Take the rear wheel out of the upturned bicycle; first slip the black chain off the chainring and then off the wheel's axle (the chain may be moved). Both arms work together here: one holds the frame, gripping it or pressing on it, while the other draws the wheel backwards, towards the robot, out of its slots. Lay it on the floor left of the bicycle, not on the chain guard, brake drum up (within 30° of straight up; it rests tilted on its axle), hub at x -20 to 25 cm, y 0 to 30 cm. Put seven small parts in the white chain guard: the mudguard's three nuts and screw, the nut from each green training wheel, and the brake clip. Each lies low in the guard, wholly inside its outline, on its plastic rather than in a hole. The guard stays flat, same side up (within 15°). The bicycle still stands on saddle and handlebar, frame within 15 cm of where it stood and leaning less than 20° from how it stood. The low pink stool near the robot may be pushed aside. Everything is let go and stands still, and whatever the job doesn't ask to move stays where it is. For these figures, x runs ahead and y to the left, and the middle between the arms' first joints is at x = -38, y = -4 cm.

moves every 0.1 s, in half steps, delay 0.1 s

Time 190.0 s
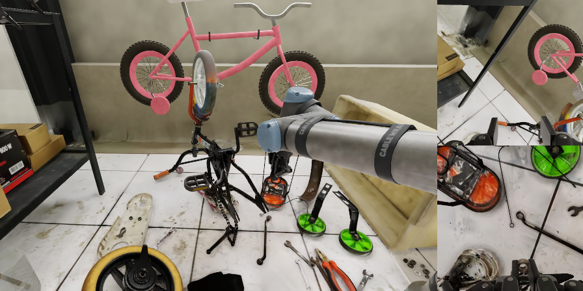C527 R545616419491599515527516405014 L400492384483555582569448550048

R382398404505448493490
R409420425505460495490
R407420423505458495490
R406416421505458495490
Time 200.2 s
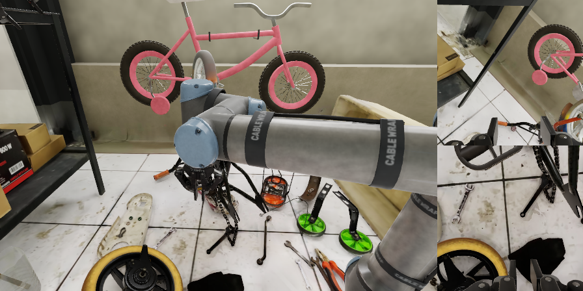C527 R484605379498600503599502487019 L400492384483555582569448550048

R556460471
R532476484
R515488492
R508494497
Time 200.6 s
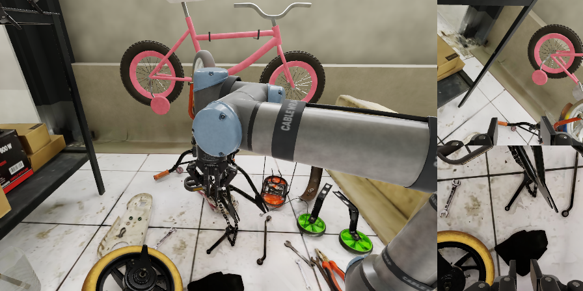C527 R492599375500600502599500487019 L400492384483555582569448550048

R502496498
hold
hold
hold
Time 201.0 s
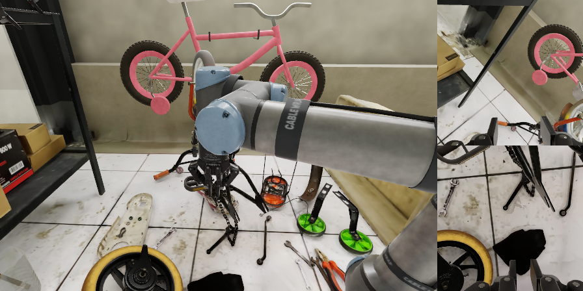C527 R493599375500600502599500487019 L400492384483555582569448550048

R501500508
R510502532500504500500
R526504566502508500500
R548506609502514502500
R576510653504520503500
R612514692506526503500
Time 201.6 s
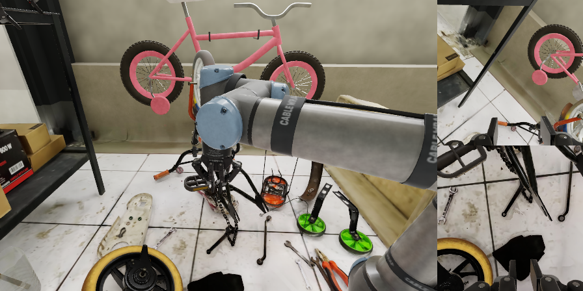C527 R496599381500600502599501484019 L400492384483555582569448550048

R652518722506530503500
R630516679506524501500
R662520689506526501500
R702524696506528501500
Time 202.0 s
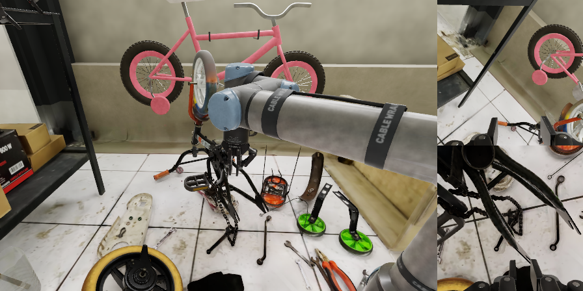C527 R511600405499600504596502473019 L400492384483555582569448550048

R669520656506522501500
R712526665506526501500
R662520618504518501500
R709526629504522499500
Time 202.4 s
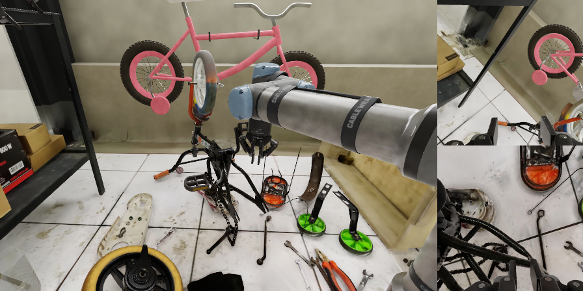C527 R532603425499600507593503463019 L400492384483555582569448550048

R755532631506526497500
R714528603504522499500
R749532600506524497500
R767534584504524497500
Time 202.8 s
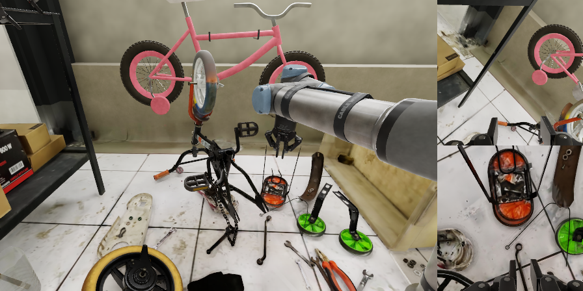C527 R555605439500600509590504456019 L400492384483555582569448550048

R716528563504518497500
R727530550504520497500
R719530537504518497500
R704528527503516496500
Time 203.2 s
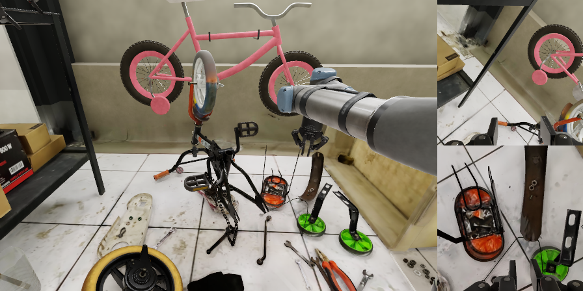C527 R583608448502599510585504448019 L400492384483555582569448550048

R665524518502514498500
R614518509500510498500
R568512505
R536508503
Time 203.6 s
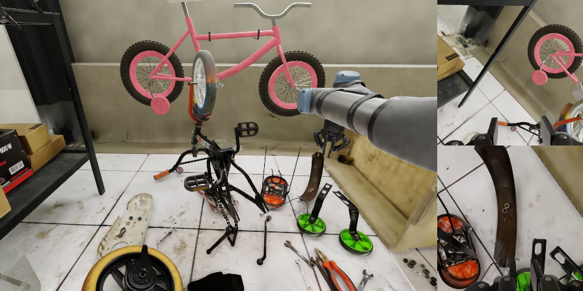C527 R607611451504599511581503442019 L400492384483555582569448550048

R518504502
R508504503
R504504503
R502504502
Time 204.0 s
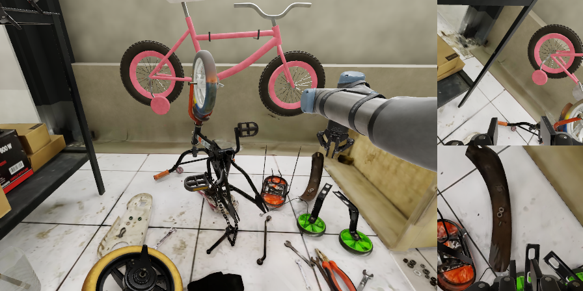C527 R610612451504599511581503441019 L400492384483555582569448550048

R502504500
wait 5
R498526514
R494584542
R490666575
R483746597
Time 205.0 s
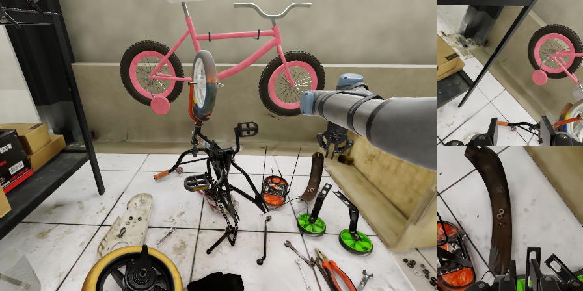C527 R610616453504599511581503441019 L400492384483555582569448550048

R483714582
R480746576
R478742560
R480714544
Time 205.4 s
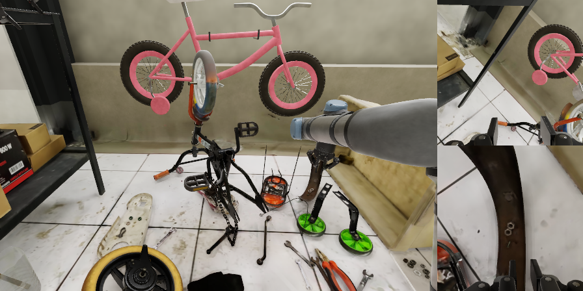C527 R609643464504599511581503441019 L400492384483555582569448550048

R484656528
R488598515
R493552507
R494526503
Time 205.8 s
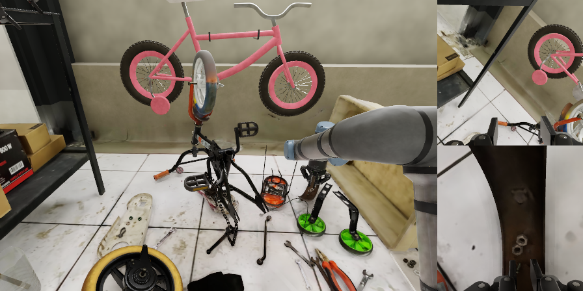C527 R607664468504599511581503441019 L400492384483555582569448550048

R496512503
R496506501
R496502501
hold
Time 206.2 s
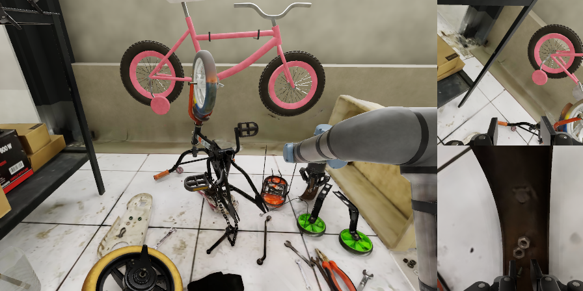C527 R607666468504599511581503441019 L400492384483555582569448550048

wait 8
R502502500
R502504502
R501504504
R501506504
R503506506
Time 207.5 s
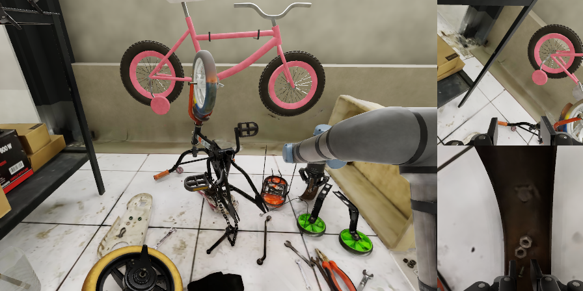C527 R606666468504599511581503441019 L400492384483555582569448550048

R503506506
R503506506
R503506506
R503504504
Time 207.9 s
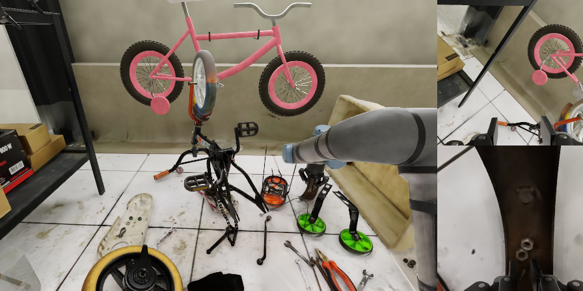C527 R606667469504599511581503441019 L400492384483555582569448550048

R503506504
R504506503
R504506503
R504506503
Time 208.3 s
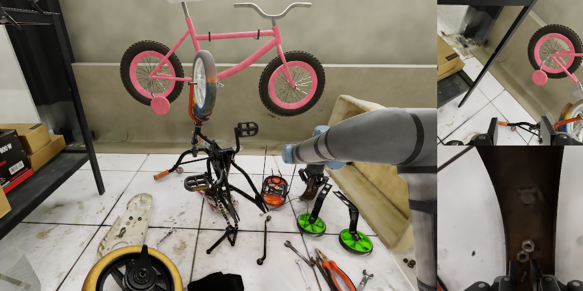C527 R606668469504599511581503441019 L400492384483555582569448550048

R504508503
R504508503
R504508503
R504508501
